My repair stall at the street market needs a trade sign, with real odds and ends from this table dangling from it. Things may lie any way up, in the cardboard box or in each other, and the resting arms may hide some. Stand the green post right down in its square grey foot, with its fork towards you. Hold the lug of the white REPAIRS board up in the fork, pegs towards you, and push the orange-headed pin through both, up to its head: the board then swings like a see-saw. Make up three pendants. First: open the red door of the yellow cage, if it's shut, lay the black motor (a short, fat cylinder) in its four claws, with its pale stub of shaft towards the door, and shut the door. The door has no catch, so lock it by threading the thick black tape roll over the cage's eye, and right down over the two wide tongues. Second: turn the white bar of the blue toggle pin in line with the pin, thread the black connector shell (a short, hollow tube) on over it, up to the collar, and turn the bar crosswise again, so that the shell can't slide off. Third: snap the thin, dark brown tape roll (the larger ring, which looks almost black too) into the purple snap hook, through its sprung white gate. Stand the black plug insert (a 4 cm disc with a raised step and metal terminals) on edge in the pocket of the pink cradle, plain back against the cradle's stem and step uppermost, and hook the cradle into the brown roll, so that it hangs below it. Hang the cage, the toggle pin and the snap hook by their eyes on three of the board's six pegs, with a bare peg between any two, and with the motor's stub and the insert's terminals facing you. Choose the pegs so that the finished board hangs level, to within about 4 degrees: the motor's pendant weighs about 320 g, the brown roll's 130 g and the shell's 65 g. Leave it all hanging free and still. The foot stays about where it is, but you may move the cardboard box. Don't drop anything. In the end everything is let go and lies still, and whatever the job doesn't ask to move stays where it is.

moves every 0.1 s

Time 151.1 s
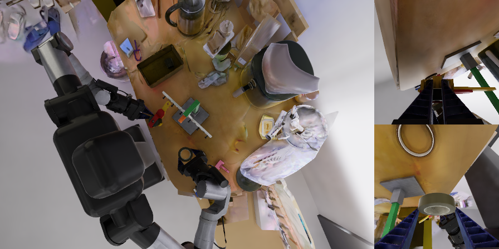C586 R499797236466586539420496441070e506733144 L459821283575562477558455568018e373736341

R494477508501504502490e501497500 L508497493505506492490e495509493
R492470511500507504490e503495501 L510495491507509490490
R494477509501504502490 L508496494505506493490
R495477510500504502490 L509497494506506493490
R494470513500508505490 L513495490508510489490
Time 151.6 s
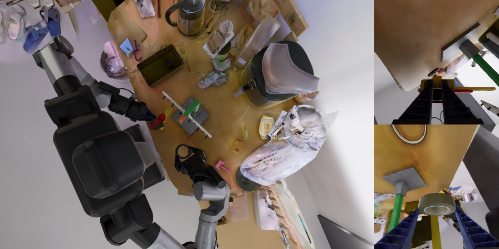C586 R496786240466584543414490451070e507731144 L463820279580553473558439554018e373740339

R494467518501509505490 L514494487508511488490
R494471518500510505490 L514496488509511488490
R494475519500509505490 L515495488509511488490
R494477520500509506490 L515496488509511488490
R494484520499510506490 L515496488508511488490
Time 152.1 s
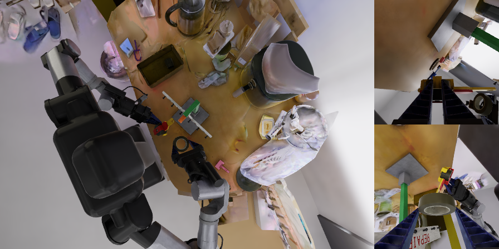C586 R495774250466581548407479469070e511728148 L470818273584540463552420531018e378746338

R493489520498509505490 L515496489508511488490
R491498520497508505490 L516495491509511488490
R490503518497507504490 L514495492508510490490
R491504511498504503490 L510496494505506493490
R493504508499503502490 L507497496503505495490
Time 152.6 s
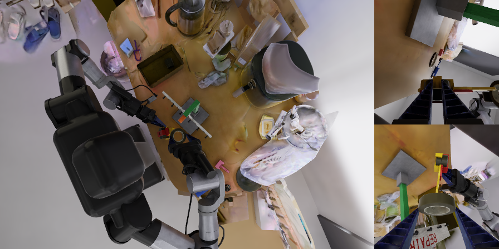C586 R492774257466580549406470484070e514730154 L475817269583532454542410512018e385749340

R494505507498502502490 L506497496503504495490
R492505506498501502490 L506496498503503495490
R495504505 L504496497501503497490
R496503505499501501490 L505497498501503497490
R497501504 L504497499501502497490
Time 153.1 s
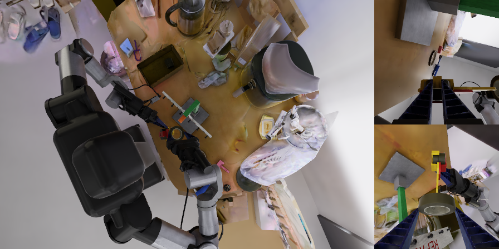C586 R490777260466581548406467488070e515732157 L477816268582529450537407506018e389750341

R497502503500501500490 L503497498e499502499
R496503503499501501490 L503497497501501498490e499502498
R494503503 L503497498501502498490
R497501502 L503497499
L502497500
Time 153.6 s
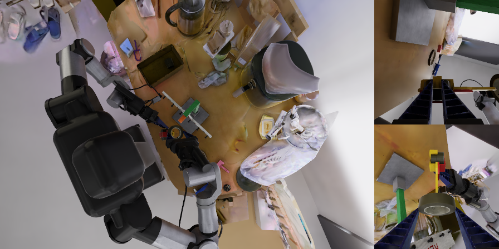C586 R489778261465581547407466489070e515733159 L478816267581529449535407504018e390750341

R499499501 L501498500
R499499501 L501498500
L501497500
L501497500
L501497499
L501497499
L501497500
L501497500
L501497499
L501497499
L501497500
L501497500
L501497499
L501497499
L501497499
L501497500
L501497500
L501498500
L501498500
L501498500
L501498500
L501498500
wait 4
R498503500
R497506500
R494513499
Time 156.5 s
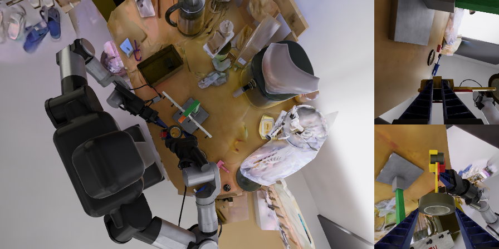C586 R488780261466581547406467489070e515734159 L478815267581528448535406504018e390750341

R492520498501500500490
R490525498
R489527498
R489526498
R490524498
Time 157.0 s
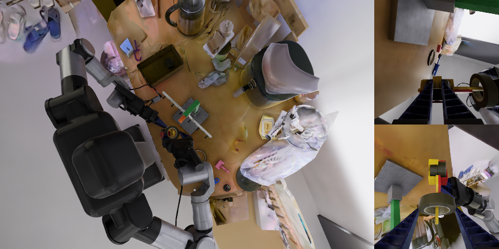C586 R484792261466581548406467489070e511740157 L478815267581528448535406504018e390750341

R493515498
R495511498
R497512499
R495513499
R497512499
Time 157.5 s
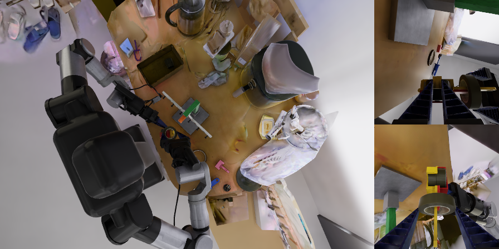C586 R481798261466581548406467488070e509744157 L478815267581528448535406504018e390750341

R498508499
R499507499
R498507500
R498508499
R499506499
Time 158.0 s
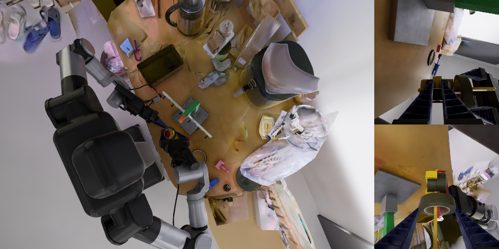C586 R480801260465581548406467488070e508746157 L478815267581528448535406504018e390750341

R499506499
R499507500
R499505499
R500502499
hold
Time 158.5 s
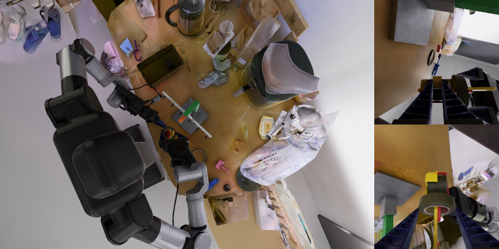C586 R479803261465581548406467488070e507746157 L478815267581528449535406504018e390750341

hold
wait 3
R501501499500501500520
R501501499500500500520
R500501500499500500517
hold
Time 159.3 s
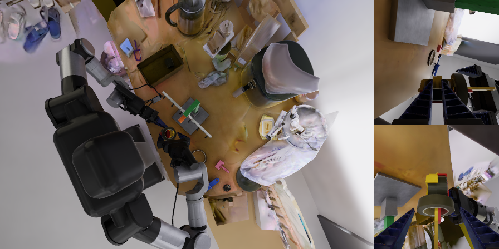C586 R479803260466581548406467489088e507746156 L478815267581528449535406504018e390750341

hold
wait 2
R501499500
R501498499
R503492495
R506485492
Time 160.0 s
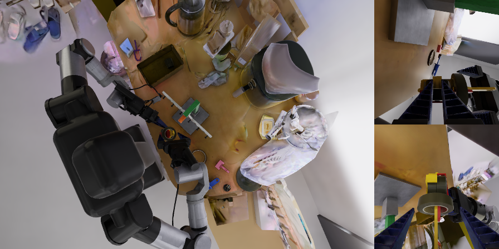C586 R480801259465581547407466490089e507745155 L478815267581528449535406504017e390750341

R510477490503501499500
R513473489506503499500 L500499499500499499490
R513473491510506500500 L503497499500498498490
R512474493513508501500 L506495498500497497490
R510477495514509501500 L510491498500495495490
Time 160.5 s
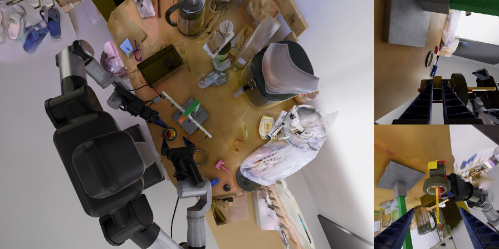C586 R487788255471572563406468493089e502735141 L480814267584525451531405504017e388752339

R511478496515510500500 L512488497500494494490
R510478497516510501500 L514487498500493494490
R510478496516510501500 L514487500500492494490
R511478496516511501500 L514487502500491494490
R511479496516511501500e466505481 L514487503501491494490
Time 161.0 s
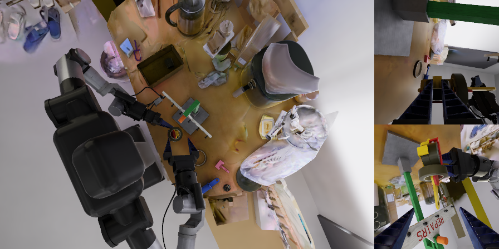C586 R492776254484549586405469500089e488731128 L488807267592516464519402506017e383758331

R512479496516510501500e459519484 L513488504501492495490
R512477497516511502500 L512489505500492495490
R514478496516512502500 L512489507501491495490
R513478496517511501500 L512490508502491496490
R514478496517511501500 L511491509501491496490
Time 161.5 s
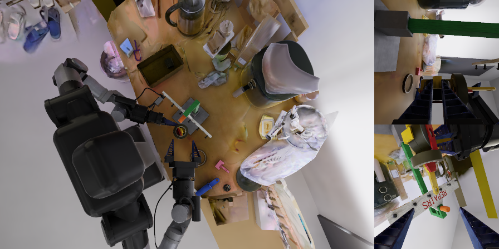C586 R498764253500520598406466507089e464745126 L494801270597507478509400505017e379764323

R515478496516511501500 L511491509501491496490
R509488497509507501500 L506496506501494498490
R508490497508506501500 L504497506501495498490
R508486498510506500500 L505496507501494498490
R508487497510507501500 L505496507501494498490
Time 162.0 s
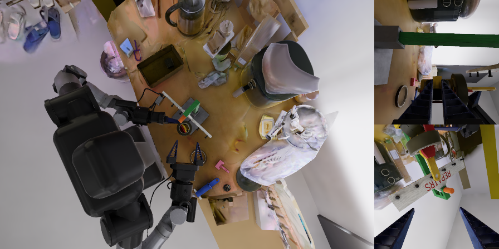C586 R502756252513500599408464512089e448756133 L498798274599503490503400503017e377767316

R505493498505504501500 L503499504500497499490
R505494498504503501500 L502500503501498499490
R505493498505503500500 L502499504501497499490e496503489
R505493498505504500500 L503498504501497499490e495503488
R504495498504503500500 L502501503500497500490
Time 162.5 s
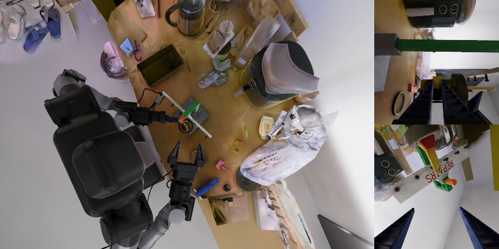C586 R504753251519492598409462514089e441760137 L499796276600500495500400502017e376769312

R503494499504503500500 L502500502
R503497499503502500500
R503497499503502501500 L501500501501498500490
R503496499503502501500 L501500502
R502497499
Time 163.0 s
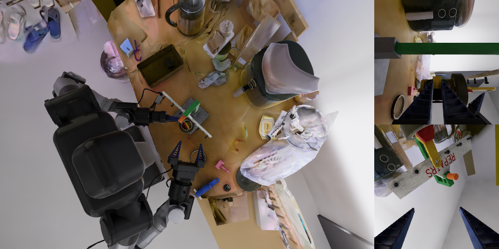C586 R506750251522487597409461515089e438762140 L500796278600500498500400501017e375769310

hold
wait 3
L501501501
L502501503
L504501505
L505502505500500499490
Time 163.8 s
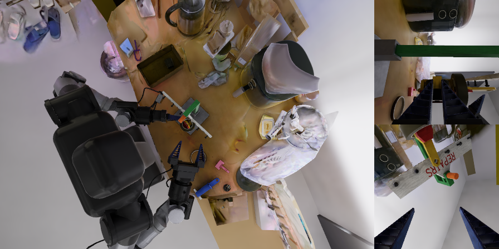C586 R506750251522486597409460515089e438762140 L501796279600500498500400502017e376769311

L505502505
L505501504
L505501504
L506501505
L505500506
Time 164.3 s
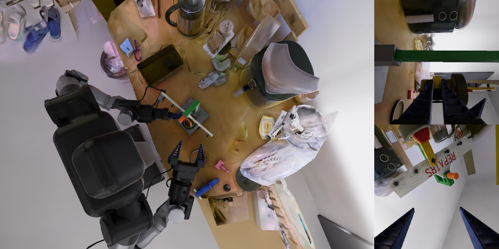C586 R506750251522486597409460515089e438762140 L503797281600499498499400502017e378770312

L505499506
L503500504
L502500503
L499504502
L497506501
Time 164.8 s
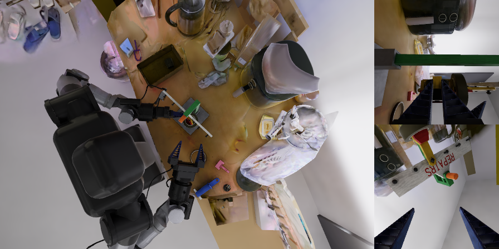C586 R506750251522486597409460515089e438762140 L504797283600499498499400502017e379770313

L495506502
L494503503
L494502504
L495502503
L496502502
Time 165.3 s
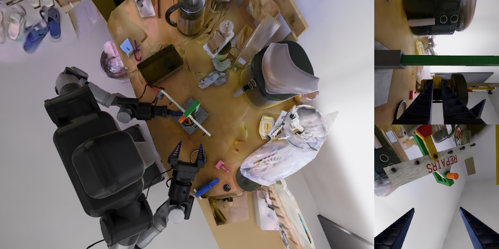C586 R506750251522486597409460515089e438762140 L502798284600499498499400502017e378768315

L496502503
L496502504
L496502504
L497501502
L499501500
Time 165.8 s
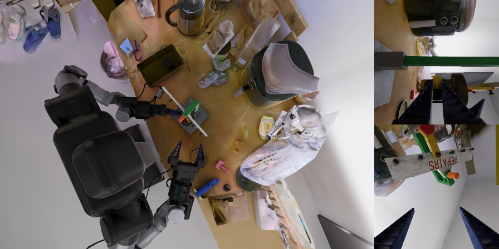C586 R506750251522486597409460515089e438762140 L500799285600499498499400502017e378767316

hold
hold
hold
R499502500500500499460 L500500500501500500522
R499504500499499499460 L500500500501500500522
R499509500496498499460 L499501500500500500518
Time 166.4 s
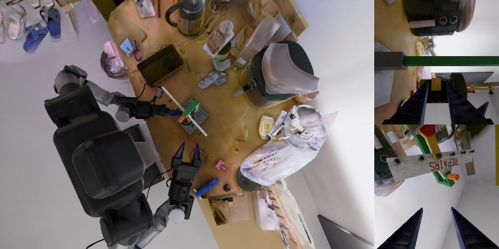C586 R506752250522488597409461515050e439762140 L500798285600499498499400501036e377767317

R499513500493497498479 L498502500
R499517500491496498491 L491502500
R499520500490496498500 L484503500
R499522500490496497500 L475503505499500502500
R499522500490496497500 L468501511498500503500
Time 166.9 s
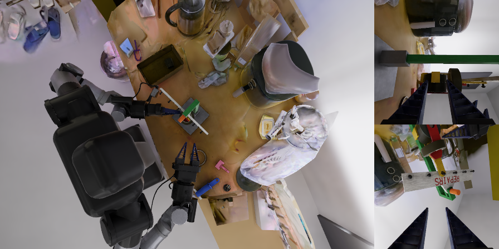C586 R505761250515503599407468515035e446758134 L493798287600499498500400502038e374763319

R499520499491496498500 L469500519498501505500
R499518499492497499500 L474499523497502506500
R500515499494498499500 L479498524497501506500
R500514499494497499500 L481498525497501507500
R500515498493497499500 L481498529496501508500
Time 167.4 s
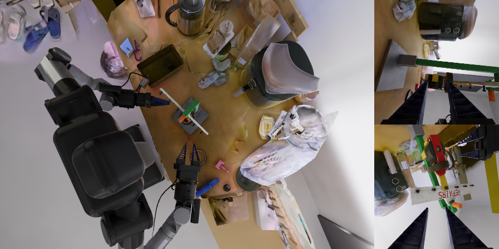C586 R505770249510515598405471514035e452754131 L481797299599510496510401509038e368747330

R500515498493498498500 L481498531497501508500e493461520
R500510499496499499500 L487499519499500505500e495476510
R501510499496498500500 L487501519499501507500
R501513498494498499500 L483501526498501509500
R501515497493498498500 L480501532499501510500
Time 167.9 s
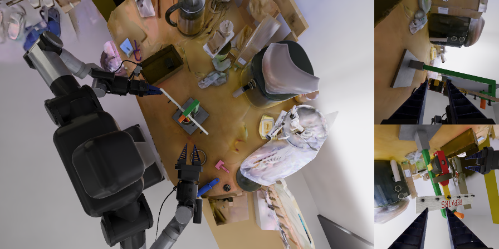C586 R506776248508525597404474514035e458751128 L473796312597523494523404513038e368729339

R500510499496499499500 L487501520499500507500
R502510499495499500500 L487502520500500508500
R502514497493498500500 L483503526499501510500
R502516496493498498500 L480503532500501512500
R501510498496499499500 L487503520501501508500
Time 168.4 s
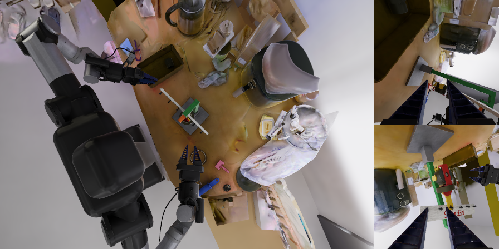C586 R506783247506534594404477515035e463747127 L465796324592538493538409514038e374710346

R502510498495499500500 L487504519501501508500
R503514496493498499500 L482506527501500512500
R503515496493498498500 L481506530502500513500
R504516495493499499500 L482507529502501514500
R504518494492499499500 L480509531502501515500
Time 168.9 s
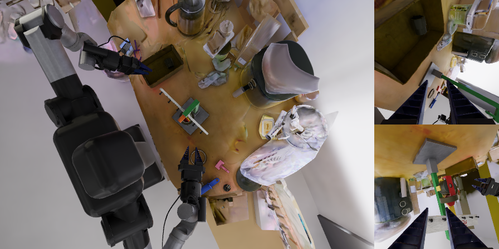C586 R508790244505545589403480515035e470743125 L457799337583556492557419513038e384696348

R504515495493499499500 L483508526503500513500
R504515495493498499500 L483508526503500513500
R506518493491498499500 L480510529503500516500
R505514494493499499500 L485508525504500512500
R505514494493499498500 L487509524504500513500
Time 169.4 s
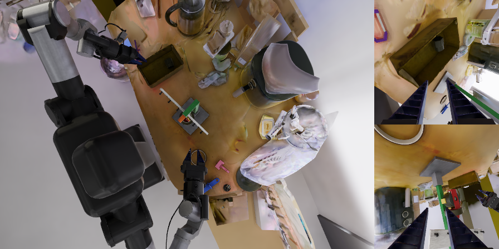C586 R510798241504557582403483516035e477739126 L449803349567574495574433510038e393686347

R507519492491500499500 L482512528504500517500
R506513494494500499500 L489507523504501511500
R506513494493499499500 L488509522504500511500
R508518490490499499500 L483513527505499516500e525494500
R510520488489499498500 L484514533507500519500e532495500
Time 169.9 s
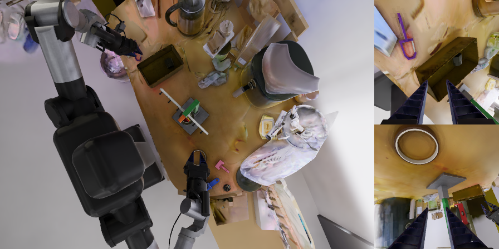C586 R514807237504569573402487518035e483736127 L442808361546589501589454507038e403682347

R510520488489500498500 L484516531507500519500
R511519488489501498500 L487516529508500518500
R512519488490500498500 L487517527508499518500
R512518487490500499500 L490518522510497516500
R513518486489501499500 L491518519511496515500
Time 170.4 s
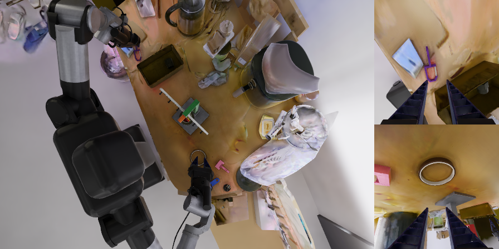C586 R520817229507582557402493521035e486738130 L435817375516597517598483506038e417684347

R507510493494501499500e501507504 L497510508505498508500
R506508495495501499500e500507503 L500508504506497506500
R508509491494501499500 L498510505509495508500
R509508492494501499500 L501510501507496506500
R505506495496500499500 L502506501504498503500
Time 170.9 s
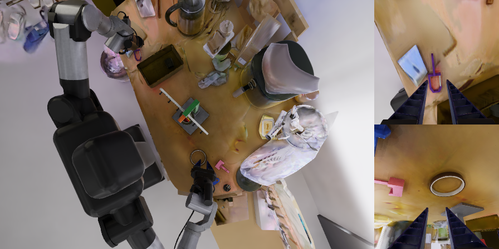C586 R523822225509587548403497523035e488740132 L435822377503596528599494510038e415690350

R504505497497500499500 L498505500503497503500
R504505496497501499500 L499504500504497503500
R504504496497501499500 L500504499504498503500
R503504497497500500500 L500504499504498503500
R504504497497500500500 L500504500504498503500
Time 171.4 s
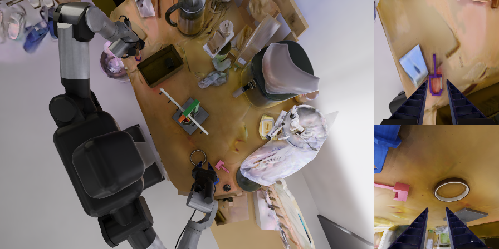C586 R525824223510590544403499524035e488741133 L435824376497594535599498515038e417693350

R503502498 L500503500502499502500
R502502498 L499503500502499502500
R503503497498500499500 L499503500504498502500
R502502498 L500502500503499501500
hold
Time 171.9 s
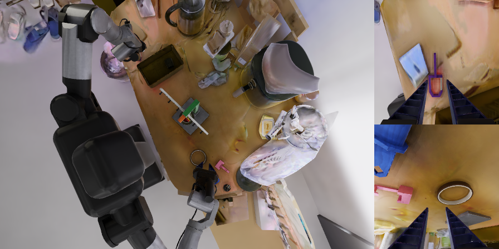C586 R526825222511591541403500524035e489742133 L435825376494592538599500517038e420695350

hold
hold
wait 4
R500506503 L499506504500500500477
R500513505 L497512507500500500477
R501516504 L497514507500500500486
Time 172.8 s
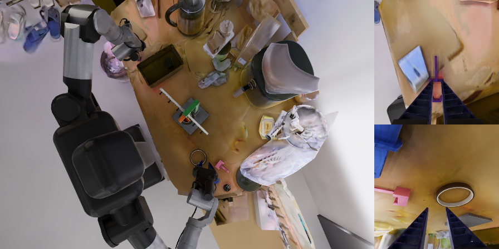C586 R526829224511591541403500524035e489744135 L434828378494592539599500517017e421698351

R502513504 L498513506
R502511504 L499511504
R502509503 L499509503
R502507502 L499507503
R502505501 L500505502
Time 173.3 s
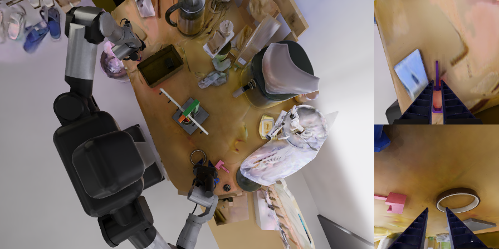C586 R527833225510591541403500524035e489748137 L433833380494592539598500517016e423702351

R501505501 L500505502
R501505501 L501506501
R502505502 L500506502
R502505502 L500505501
R502503501 L500503501
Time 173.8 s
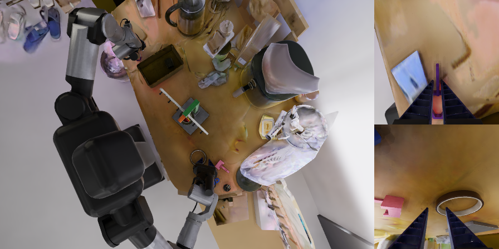C586 R527835226510591541403500524035e489750139 L433835381494592539598500517016e424704351

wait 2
L501500499
L501500499
L501500499
hold
R500500500500500501465 L501500499500499500484
R500500500500500501465 L501500499500499500484
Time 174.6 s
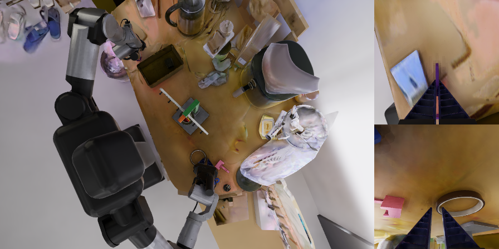C586 R527835227510590541403500524013e489750139 L433835381493592538598500518005e424704351

R500501499499501500480 L500500500500500500495
hold
hold
hold
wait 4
R499497499 L500497500
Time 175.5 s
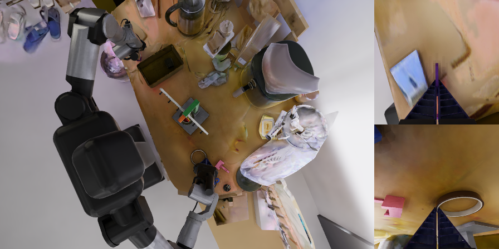C586 R527835226511591541403500525004e489750139 L433835381494592538598500518005e424704351

R499494499 L500494500
R502484500501499500497 L503485502500501500496
R504475501502500499497 L505478503501502500496
R507466499504500498497 L516469506504506499496
R507460499507499499497 L523464508506510498496
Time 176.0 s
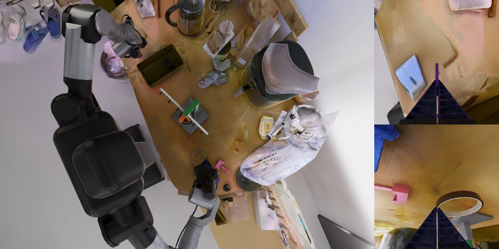C586 R527825225510590543403499525004e490743135 L438825383497591542599498511005e421696350

R511455498508499498497 L534461508507513495496
R512454498509500497497 L538460506508514493496
R511454499510499496497e492473484 L541460499508514490496e465488500
R511454500511499495497e491474485 L540460493507513488496e458494500
R512453503511499494497 L541461486505512486496
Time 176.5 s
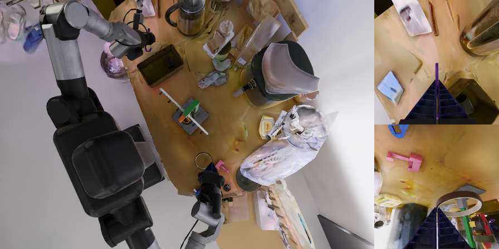C586 R532802224514580558403500523004e487729127 L457804383523582552597482485005e406689349

R512454504511498492497 L542461482504512485496
R511456508511497491497 L539462479503511484496
R510459510511498490497 L539461477503510484496
R509460514511498489497 L539462476502510484496
R507461515511497489497 L542460475502510484496
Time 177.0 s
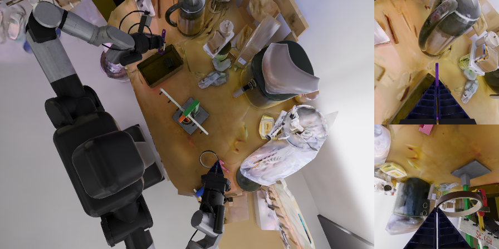C586 R537782229522565573403512519004e482724123 L478784372555569548584458465005e388694349

R507463517511497489497 L541461474502510485496
R507464518512498489497 L540461473502511485496
R506464519512498489497 L539462473502510486496
R507464520512498490497 L539462473502510487496
R507463521513498490497 L538462471502511488496
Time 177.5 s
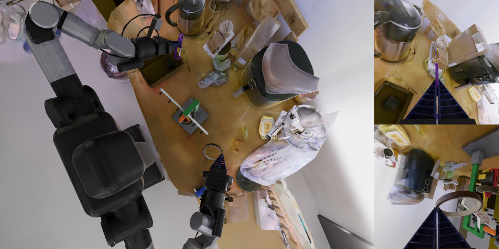C586 R539765238529544585405526518004e478733124 L498765359578550538563441450005e389693348

R507463521513498490497 L536462471502511488496
R508463522513498490497 L536461470502511488496
R508463522513498491497 L535461470502511488496
R508464523513499491497 L534461469503511488496
R508464523514499491497 L533463469503511489496
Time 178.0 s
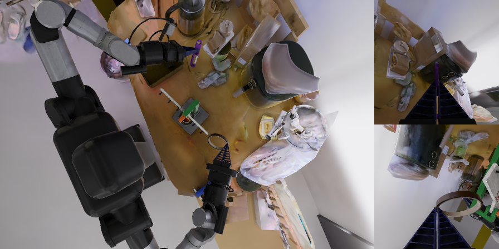C586 R542747249531519593410538522004e480747131 L516744343593529522537431437005e398686348

R508463524514499491497 L531462468503511489496
R508463523513499492497 L529462467503511488496
R507463524513499491497 L527462463503511488496
R506463525514499492497 L524463462503511488496
R502464525514499492497 L521463458502512488496
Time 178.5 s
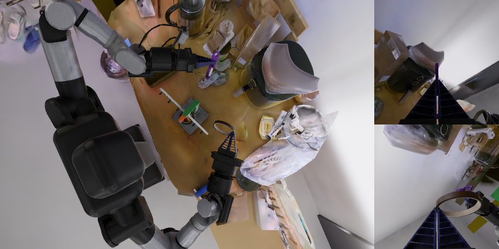C586 R545730262529492595416545530004e485760146 L530724323600508503507429430005e409681346

R499465525514499492497 L518466457502512488496
R494472521512498493497 L512472462502510489496
R491478517509498495497 L507479469501508491496
R492482515507498496497 L505482471501508492496
R494486511505499496497 L504487479501506494496
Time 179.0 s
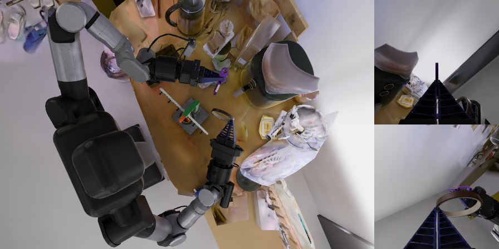C586 R541719271525473593420549535004e486769161 L535712305598491485483432429005e417680345

R493489509505498497497 L503489483501504495496
R492490508504498497497 L502490484500504495496
R493491507504499498497 L501491483500504496496
R494492506503499498497 L501493488500503497496
R494493505503499498497 L501493489500503497496
